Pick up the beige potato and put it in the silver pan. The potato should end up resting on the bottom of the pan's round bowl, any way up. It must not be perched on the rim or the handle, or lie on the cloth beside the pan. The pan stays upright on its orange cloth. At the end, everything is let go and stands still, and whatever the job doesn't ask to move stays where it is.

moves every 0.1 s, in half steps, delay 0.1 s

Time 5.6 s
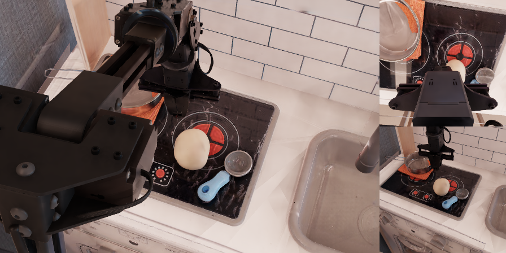C557 R494635346502600502402501522001

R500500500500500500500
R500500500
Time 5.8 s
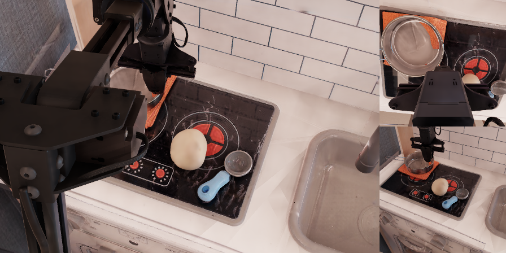C557 R488635353501600502402501521000

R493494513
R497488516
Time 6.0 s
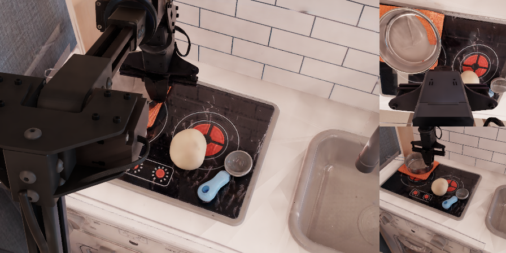C557 R490635352501600502403501523000

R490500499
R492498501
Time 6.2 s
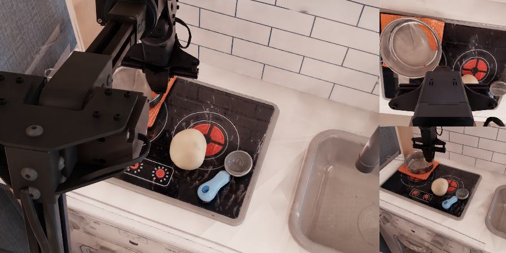C557 R490635353502600503403501523000

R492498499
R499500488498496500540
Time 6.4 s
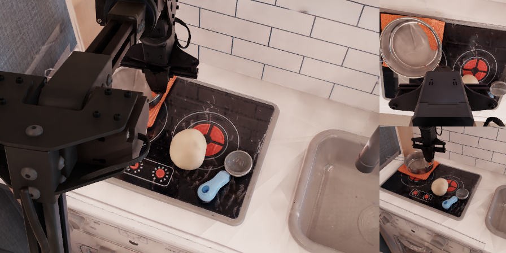C557 R490635353501600503403501523000

R508500479498494500540
R524500456498490500540
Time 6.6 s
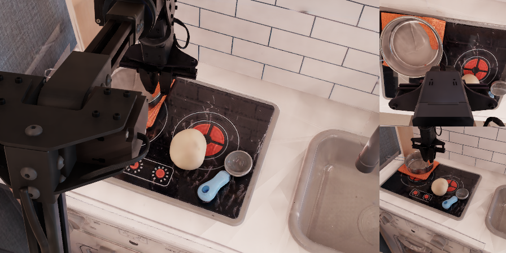C557 R489635352501600502402501522021

R540500433500488500525
R544500436502492498512
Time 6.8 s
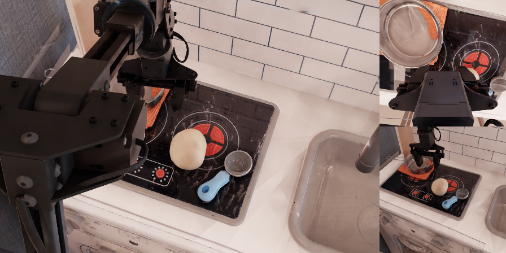C557 R490637347501600498401501515048

R545500444502496498500
R532502463
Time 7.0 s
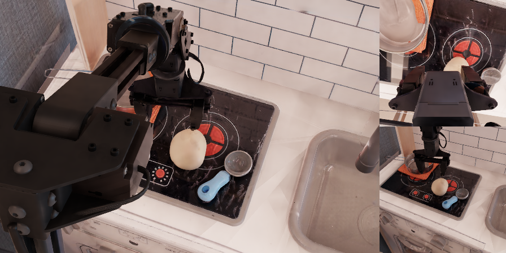C557 R494638341500600498401501513055

R522502478502498498500
R515498489
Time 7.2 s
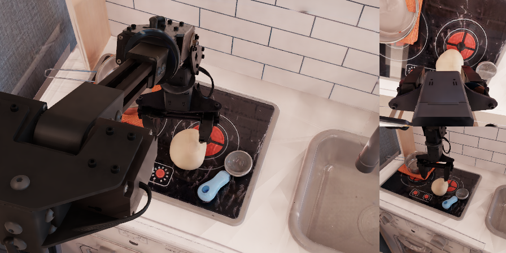C557 R496638337500600498401500512055

R508496497
R506496501
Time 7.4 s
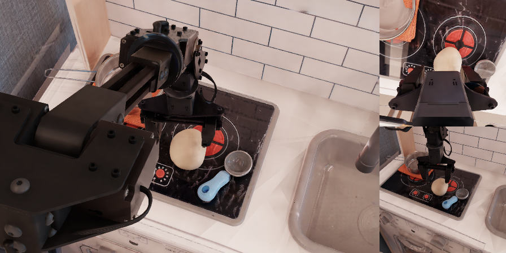C557 R497639336500600498401500512055

R506496501
R506496501
R506496499
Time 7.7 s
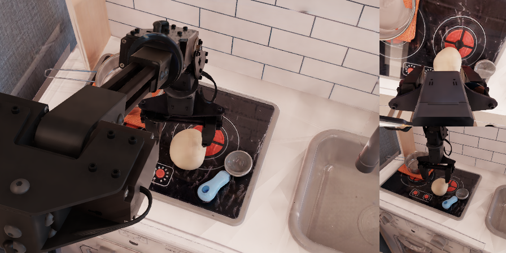C557 R497639336500600498401500512055

R506496499
R504498500
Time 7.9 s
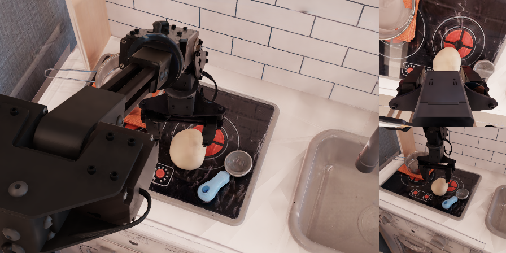C557 R497638336501600499401501511055

hold
hold
